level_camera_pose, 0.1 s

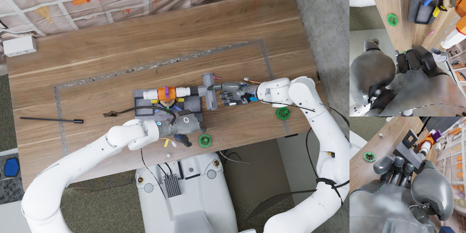R 141 1128 287, -97 24 -11, -24 -97 -2, 38, tips -52 -135 240, -50 -186 240, -11 -127 172, 11 -127 167, 23 -134 139. L 75 1140 110, 12 99 -12, 70 0 71, 54, tips -79 133 220, -78 200 222, -32 148 127, -13 151 125, 2 166 111. Camera 1384, 0 99 16, 100 0 0
R535782322403524489476403498038t500500500i500500500m500500500r500500500l500500500 L519785277512599488570500571054t500500500i500500500m500500500r500500500l500500500

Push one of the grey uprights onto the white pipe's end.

R533782323403524490476403498000 L520786277513598488570500571056
